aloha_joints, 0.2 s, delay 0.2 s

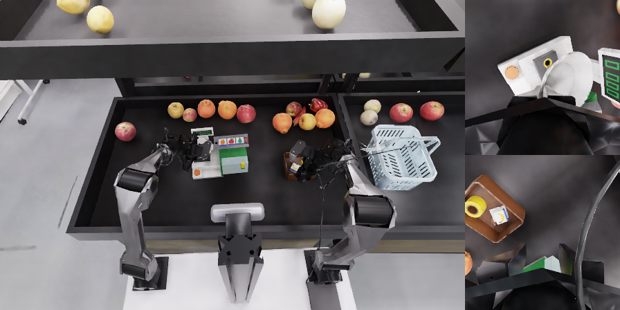R joints -5 92 -59 21 54 -67, 321 -260 206, 20 26 -94, -78 62 1, 43. L joints -15 121 -82 -9 36 99, 455 154 132, 34 -19 -92, 89 -26 38, 4. Camera -160 -4 1084, 54 0 -84, -3 -100 -2
[-0.270, 2.117, -1.426, -0.158, 0.623, 1.729, 0.04, -0.082, 1.613, -1.034, 0.361, 0.947, -1.172, 0.50]

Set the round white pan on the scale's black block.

[-0.262, 2.147, -1.423, -0.166, 0.593, 1.742, 0.00, -0.082, 1.613, -1.034, 0.361, 0.947, -1.172, 0.51]
